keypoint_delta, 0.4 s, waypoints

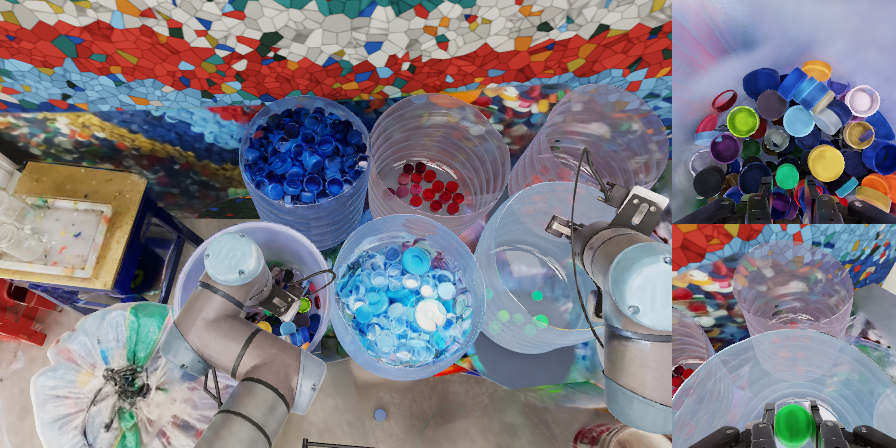R 393 655 254, 28 82 50, 88 0 -48, 29. L -144 885 188, -1 100 0, -53 0 -85, 29. Camera 1005, 0 92 38, 100 0 0

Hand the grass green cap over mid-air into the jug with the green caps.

R506506500526500487476500514 L500500500497500496502500503
